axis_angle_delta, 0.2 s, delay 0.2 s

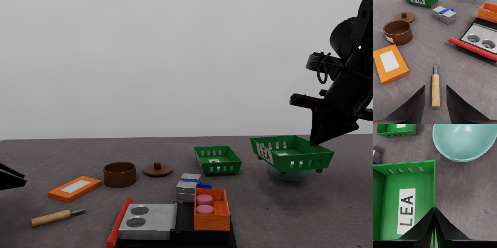R 331 -270 139, 44 24 -87, 10 -97 -21, 2. L 297 250 92, 41 -77 -49, -88 -48 0, 24. Camera -224 4 307, 97 -7 -23, -7 -100 0

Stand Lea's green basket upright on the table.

right position: -0.1 -0.2 -3.8; rotation: 0.39 -0.79 0.47 2.9; gripper: 0.0
left position: 0.0 0.0 0.0; rotation: -0.91 -0.33 -0.26 0.1; gripper: 2.4
